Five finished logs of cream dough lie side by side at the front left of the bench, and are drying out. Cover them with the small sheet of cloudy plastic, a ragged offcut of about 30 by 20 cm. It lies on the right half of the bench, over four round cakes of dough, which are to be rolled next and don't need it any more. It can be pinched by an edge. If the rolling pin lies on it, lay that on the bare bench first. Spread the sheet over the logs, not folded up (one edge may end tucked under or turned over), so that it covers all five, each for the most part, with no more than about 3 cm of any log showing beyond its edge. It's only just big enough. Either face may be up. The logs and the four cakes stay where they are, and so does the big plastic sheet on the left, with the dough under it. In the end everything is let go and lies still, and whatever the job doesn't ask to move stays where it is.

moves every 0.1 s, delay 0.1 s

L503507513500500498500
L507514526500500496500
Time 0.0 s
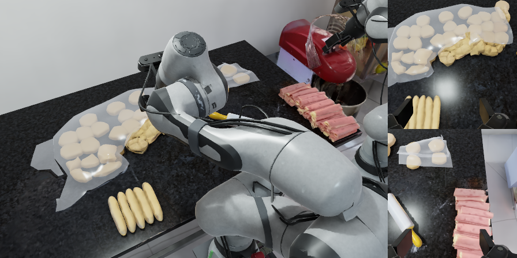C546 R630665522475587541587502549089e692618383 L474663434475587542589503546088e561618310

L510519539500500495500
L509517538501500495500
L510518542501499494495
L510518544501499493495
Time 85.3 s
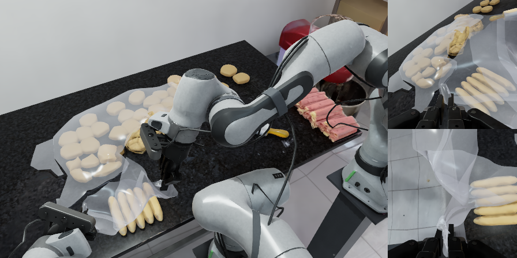C546 R476694383471592473466516593010e610611428 L423697367505552585593530477009e538660282

R492508488499508494490 L484488509510501505491
R493508489499507494490 L485488509509501504491e487501499
R494509489499506494490 L486488509509501504491e488498500
R495509489499506494490 L486489509509501504491
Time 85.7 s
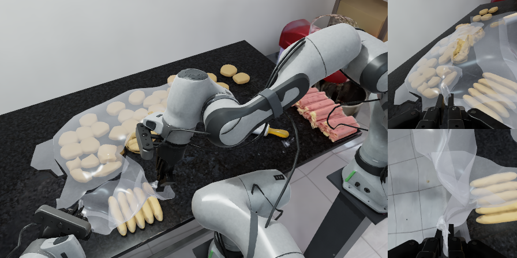C546 R474693382472593474473518595010e607613427 L420696369507544590590537475009e533663281

R495509489499507494490 L486490509508501503491
R495510489499507494490 L486490509508501503491e486496500
R495510490499506495490 L488490508507500502491e488493501
R497510491500504496490 L490490505505499501491
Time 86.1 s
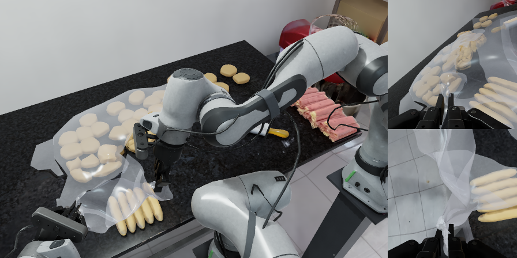C546 R472692381474593475479520596010e606615426 L418696371509537593587542475009e530663281

R498511491500502496490 L493492503502498500491
R500512492500501496490 L494492502
R500512492500501497490 L495492502
R501512492500501497490 L496493502
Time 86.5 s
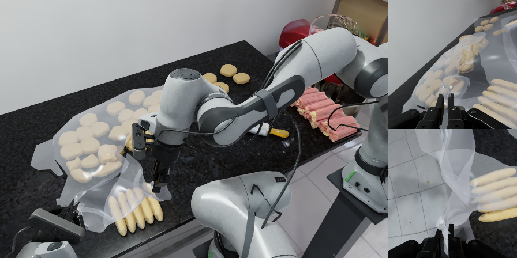C546 R472692381474593475481520596010e605616426 L417695372509534594587544476009e528663281

R501511492500501497490 L496494502
R501511493 L498495502
R501508495 L499496502
R500505497 L500497502
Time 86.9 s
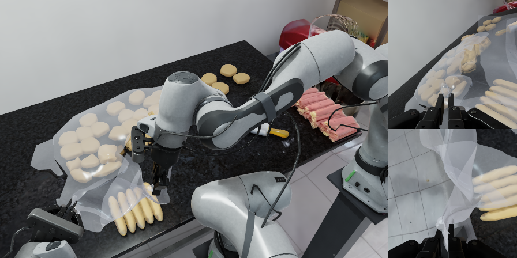C546 R472694379476594475482520596010e604617425 L415694372507534594587544477009e528662281

L501498502
L502499502
R501498501 L502499502
R501498501 L502500501
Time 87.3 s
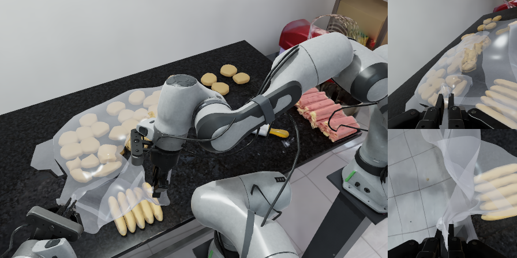C546 R472695379477594476482521596010e603618424 L415694372507535593587543477009e528660281

hold
R500498500
R500498500
R500498500
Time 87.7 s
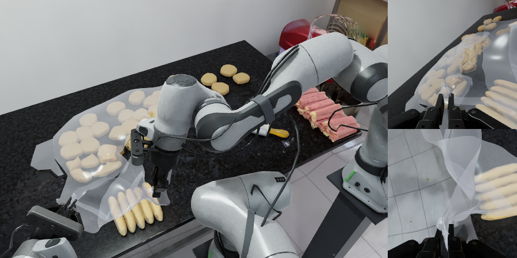C546 R472695379477594476482521596010e603618424 L415693373507535593587543477009e528660281

hold
hold
hold
hold
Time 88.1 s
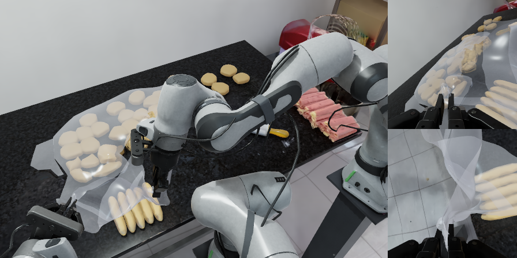C546 R472695379477594476482521596010e603618424 L415693373507535593588543477009e528660281

hold
hold
hold
hold
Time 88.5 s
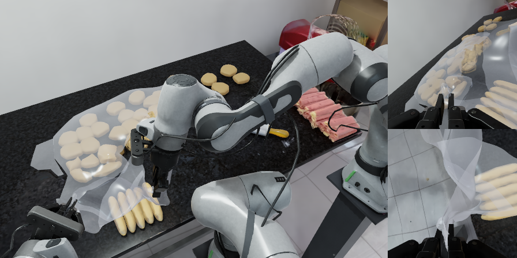C546 R472695379477594476482521596010e603618424 L415693373507534594588543478009e528661281

hold
hold
hold
hold
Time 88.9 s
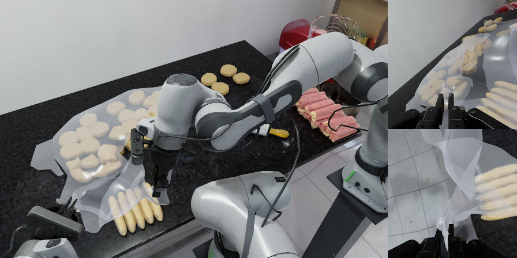C546 R472695379477594476482521596010e603618424 L415693373507534594587543478009e528661281

L500502499
L498502499
L496502498
L494502498
L491502498e491491502
L491502498e491491502
L491502498
L492502498
L492502497
R502501500 L494502497
R502501501 L495501497
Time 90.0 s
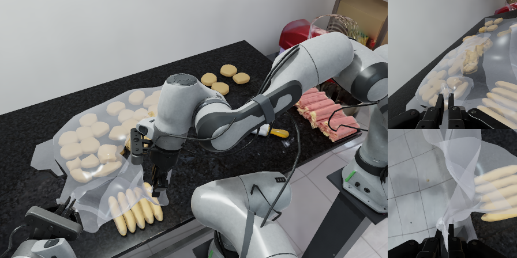C546 R471695379476594475482521596010e603618424 L414693373507533594588543478009e527661281

R503502501 L497501497
R503502501 L499501497
R503501501 L500501497
R501498502 L501502498
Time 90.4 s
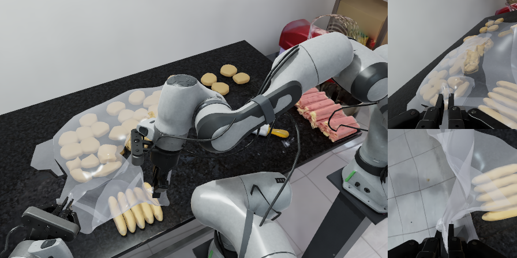C546 R472696378477594475483521596010e603618424 L413693373507533594588543478009e525660281

R499496502 L502502499
R499495501 L502502499
R499496501 L502502500
R500497500 L502501500
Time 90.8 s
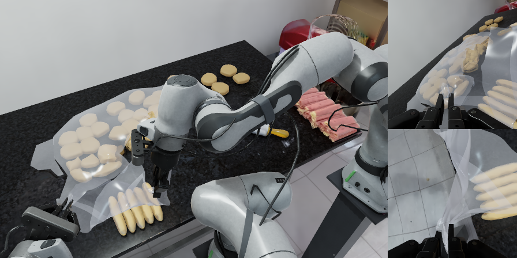C546 R472696379477594475483521596010e603618425 L413693372507534594588543478009e525659282

L502501500
L502501500
L502501500
L501501500
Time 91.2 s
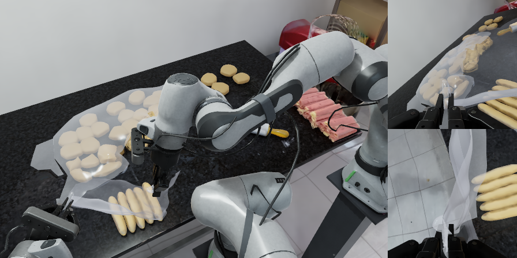C546 R472695379476594475482521596010e603618425 L413693372507534594587543478009e525659282

hold
hold
hold
hold
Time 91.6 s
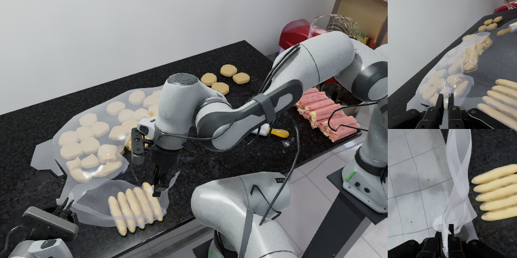C546 R472695379476594475482521596010e603618425 L413693372507534594587543477009e525659282

hold
hold
hold
hold
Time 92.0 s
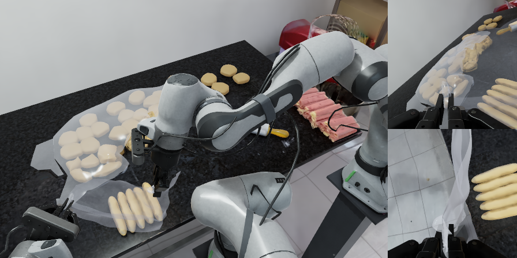C546 R472695379477594475482521596010e603618425 L413694372507535594587543477009e525659282

hold
hold
hold
hold
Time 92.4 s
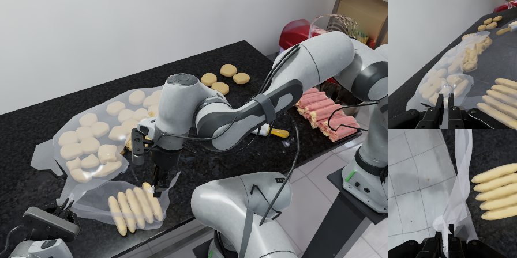C546 R472695379477594475482521596010e603618425 L413694372507535594587543477009e526659282

hold
hold
hold
hold
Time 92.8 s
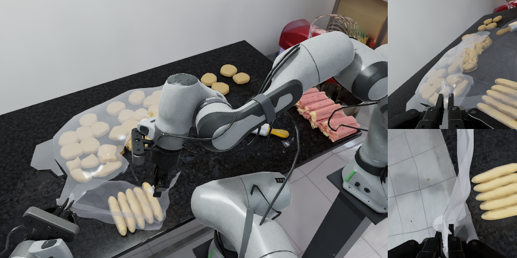C546 R472695379477594475482521596010e603618425 L413694372507535594587543477009e526659282

hold
hold
hold
hold
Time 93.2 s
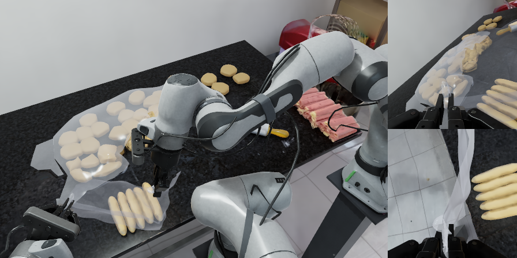C546 R472695379477594475482521596010e603618425 L413694372507535594587543477009e526659282

hold
hold
hold
hold
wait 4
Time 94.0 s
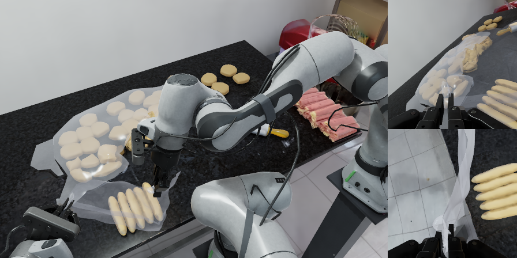C546 R472695379477594475482521596010e603618425 L413694372507534594587543477009e526659282

hold
hold
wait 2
R496507498493501499490 L497509500493501499491
R493515495485502498490 L495517500486502498491
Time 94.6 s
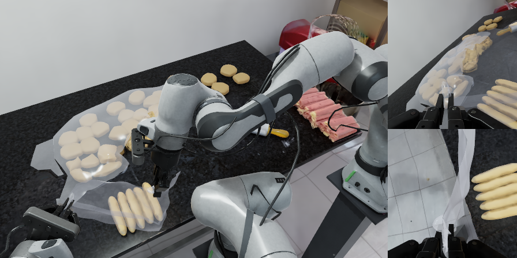C546 R472695379477594475482521596010e603618425 L413694372507535594587543477009e525659282

R492523495479503497490 L494525501479503497491
R491528498476503497490 L493529502475503496491
R492531501475502497490 L493534503471503496491
R495532501475502498490 L493536502470503495491
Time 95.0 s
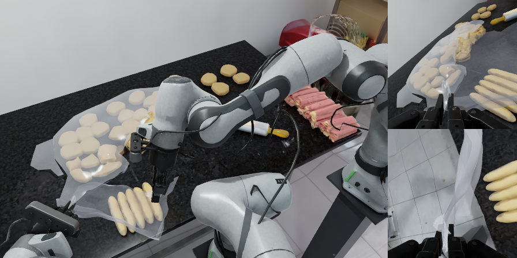C546 R470701377480589458486540591010e599621429 L413700373510547588588537470009e522655283

R497532508476501498490 L494538508470502496491
R498531514480501498490 L494537513472501496491
R500525515484501498490 L495533513476501496491
R501520514488501499490 L496529513481500497491
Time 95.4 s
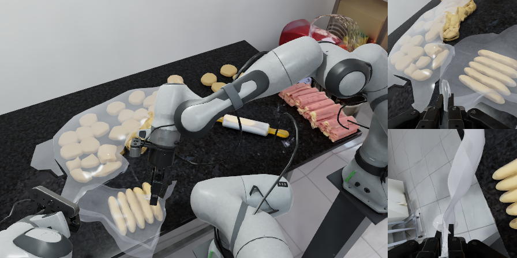C546 R468711382482577439489560579010e595627437 L411709377513567573588526461009e515644287

R502514510491500499490 L496525509484500498491
R503510507493500499490 L497521506487500499491
R503507506494499499490 L497518504489500499491
R503505505495499499490 L497516503491500499491
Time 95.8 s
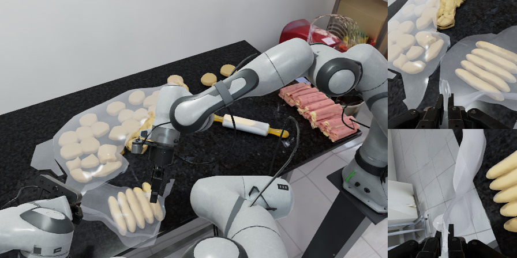C546 R467717386481572434491566575010e593631442 L411714383515575565589519458009e509637291

R503504505495499499490 L497514502492500499491
R502503504495499499490 L497514502492500499491
R502503504495499499490 L496513502492500499491
R501503505495499499490 L496513502492500500491
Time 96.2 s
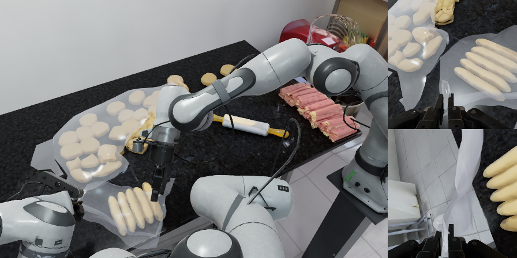C546 R468719389482571432491568573010e592632444 L411717385515577562589516458009e506635293

R501502503496500500490 L496511500493500500491
R502501501497500500490 L497509498494500500491
R502499498 L497507495495500500491
R502498497 L497507494495500500491
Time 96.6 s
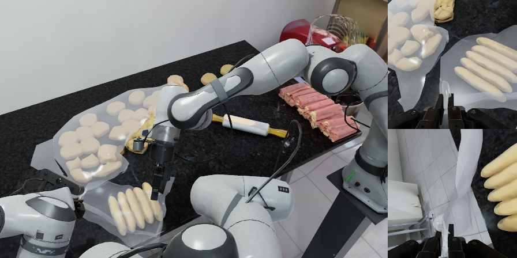C546 R467720390482569430492570571010e592633445 L410718387516579560589515457009e504634295

R502498497 L497506494496500500491
R502498498 L497506494496500500491
R502499499 L498505496496501500491
R503500500 L498503497497501500491
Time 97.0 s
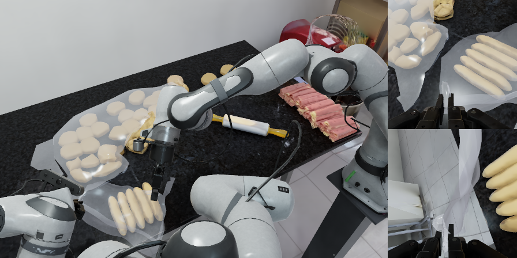C546 R467719390482569429492570571010e591633445 L410719386515580558589514457009e504633295

R502500501 L499502498
R502500501 L499500498
R502500501
hold
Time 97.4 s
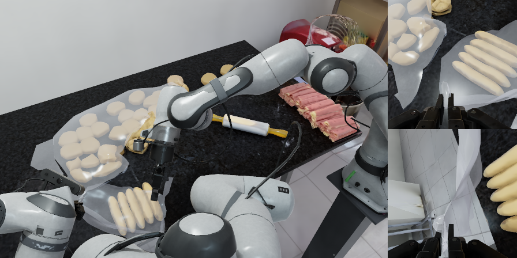C546 R467719390482568429491571570010e591633446 L410720385515582555589513456009e503630297

R502500500
R502500500 L500498502
R502500500 L501498502
R502500500 L501498502
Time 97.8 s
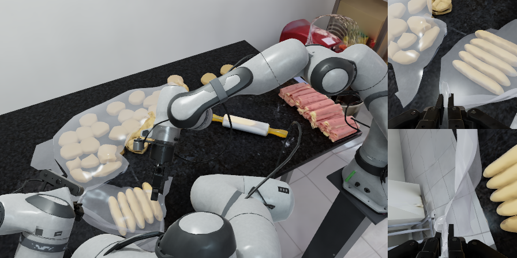C546 R467719390482568429491571570010e591633446 L409720385515582556589513457009e503630297

R502500499 L501499502
L501499502
hold
hold
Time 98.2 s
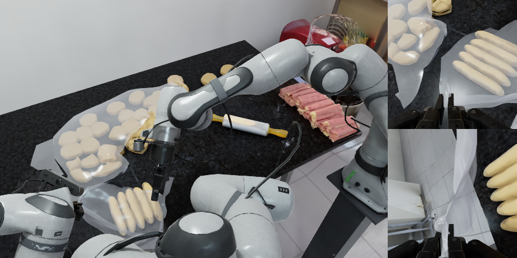C546 R468720390482568429492571570010e591633446 L409720385515581556589513456009e503630297

hold
hold
hold
hold
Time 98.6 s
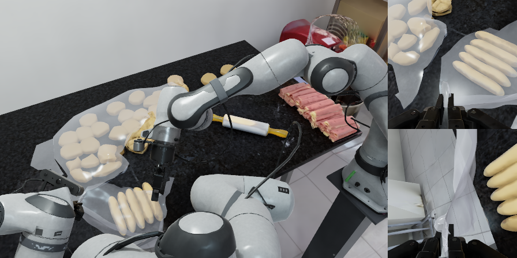C546 R468720389482568429492571570010e592633446 L409720385516581556589513456009e503630297

hold
hold
hold
hold
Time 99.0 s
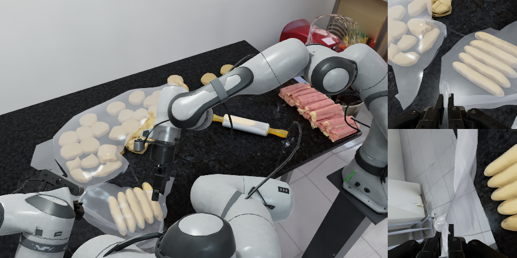C546 R468719389482568429491571570010e592633446 L410720385516581557589513456009e503631297

hold
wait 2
R498509513497500499490 L498509511493500499491
R496518525494501498490 L496518523487500499491
R495519526494501498490 L496520523486500499491
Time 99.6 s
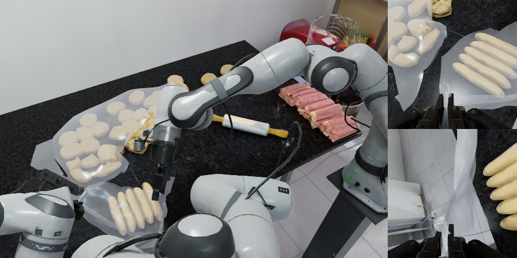C546 R468720391482568429492571570010e592633447 L410720387517581556589512456009e501631298

R494524530492501497490 L492526527481499499491
R491526530491500496490 L490529525477498500491
R489520521491500497490 L489525516479498501491
R486522523491500498490 L487525517477498502491
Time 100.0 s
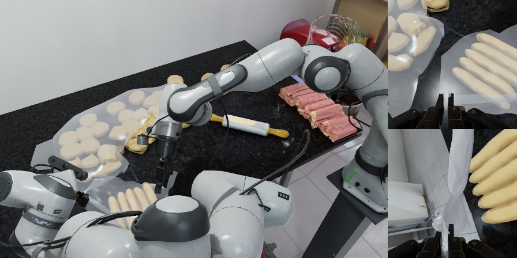C546 R469726401484565426496575566010e591637452 L410727398522586546589502454009e491628305

R485525525491501498490 L486526518476498502491
R486520519492500498490 L486522511480498503491
R485522523492500497490 L486523515479499502491
R484524527493500497490 L486524516477499502491
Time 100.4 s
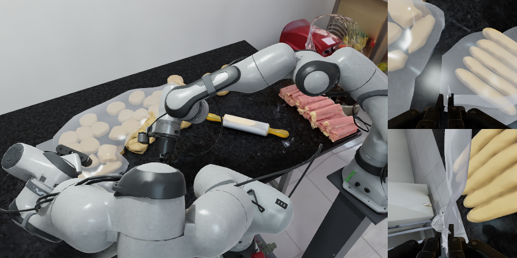C546 R468733409485560422500579561010e588645456 L409734407524592530588492454009e480624319

R486520522494500498490 L488519509481498502491
R486524524495501497490 L488519511480499502491
R488525523496501496490 L488518509481499502491
R489525523497500496490 L488518507481499502491
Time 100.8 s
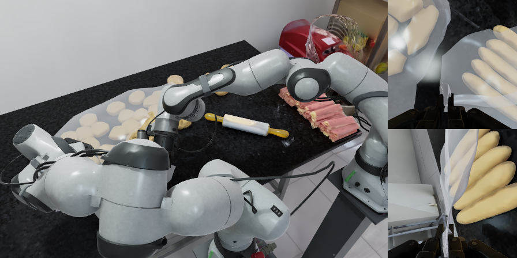C546 R466737416485556418501583556010e586654460 L408740414525596514588483456009e472624331

R491521517498500496490 L489512503486499502491
R492521515499500496490 L489510502488499502491
R493521514500500495490 L489509499490499502491
R494521514500500495490 L490510498490499502491
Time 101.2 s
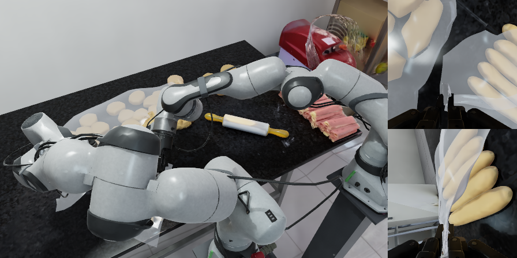C546 R465741421486553416502585553010e585663461 L407745418526597502588477458009e466625342

R494520513501501495490 L491510500491499502491
R495521511502501495490 L492510502493499501491
R496520509502500496490 L492510503494499501491
R496520508502500496490 L493510503494499501491
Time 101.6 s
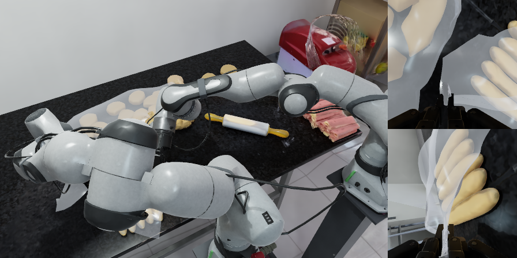C546 R464743424487551415504586551010e585671461 L406747419526596495588474460009e464626347

R496521508503501496490 L493510503494499501491
R496521507503501496490 L494509503495499501491
R496520506503502496490e501542486 L495507502497499501491
R496518504504502497490 L496505500
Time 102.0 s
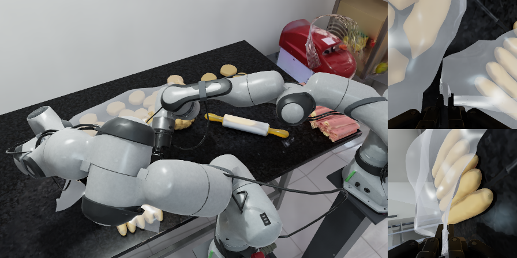C546 R464745426489550414504587550010e584679459 L405749421526596490588472461009e462628350

R497516503504502497490 L497504498
R497515502504502497490 L498503497
R498514501503502497490 L499503497
R497511502503502498490 L499503498
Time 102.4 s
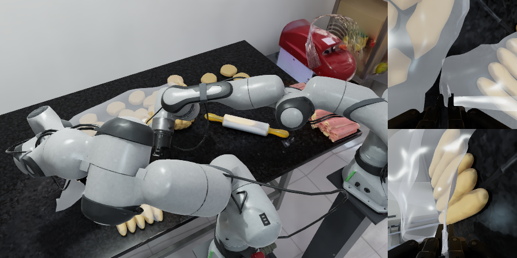C546 R464747426489551415505586551010e585684458 L405749421526596490588472461009e461629351

R496506505 L499502499
R496500506 L498500499
R496497506 L497499500
R497495504 L497498500
